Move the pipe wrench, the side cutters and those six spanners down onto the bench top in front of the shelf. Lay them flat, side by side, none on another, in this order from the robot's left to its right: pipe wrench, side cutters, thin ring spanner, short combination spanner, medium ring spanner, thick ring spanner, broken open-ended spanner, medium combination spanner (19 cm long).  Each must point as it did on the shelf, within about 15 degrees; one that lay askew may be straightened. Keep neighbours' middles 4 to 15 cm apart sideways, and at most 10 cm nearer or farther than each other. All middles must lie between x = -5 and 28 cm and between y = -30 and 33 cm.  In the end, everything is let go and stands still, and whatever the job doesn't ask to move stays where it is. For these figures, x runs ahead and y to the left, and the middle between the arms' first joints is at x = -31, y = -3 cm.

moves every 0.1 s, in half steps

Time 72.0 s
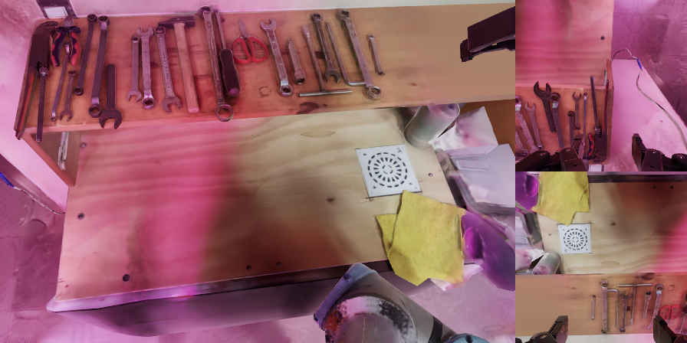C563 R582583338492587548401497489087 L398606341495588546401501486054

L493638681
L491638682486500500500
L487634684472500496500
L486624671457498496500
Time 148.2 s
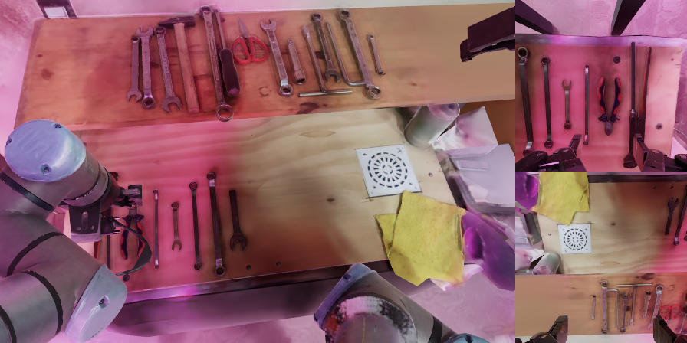C563 R582583338492587548401497489087 L441672317497599517401500486051

L512292568499500498463
L509308598496500498476
L508348638492500498489
L507382667487500498489
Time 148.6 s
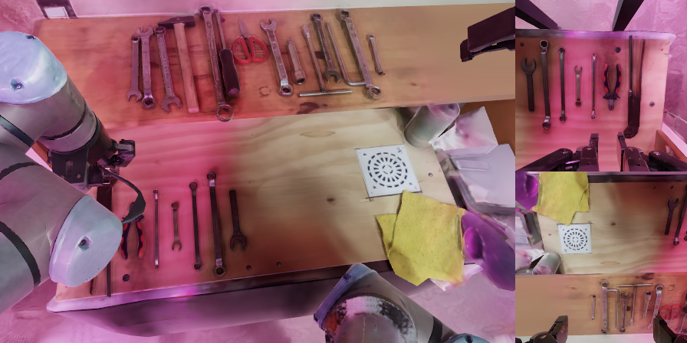C563 R582583338492587548401497489087 L443650328498599515401500486021

L504426693485500498500
L502456708482502497500
L500480716482502497500
L501494721483502496500
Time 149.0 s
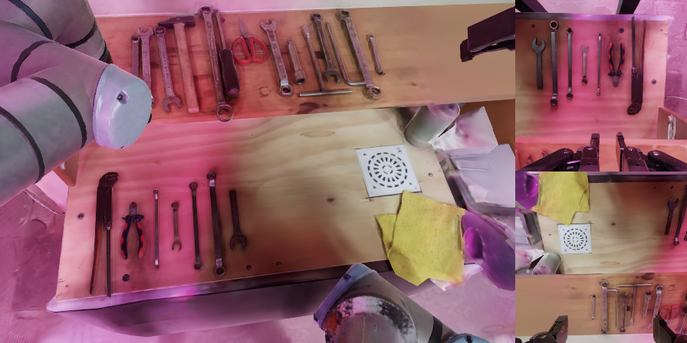C563 R582583338492587548401497489087 L444643349499600509401500487020

L500502712485500498500
L500504700486500497500
L498504664487500498500
L499504630490500499500
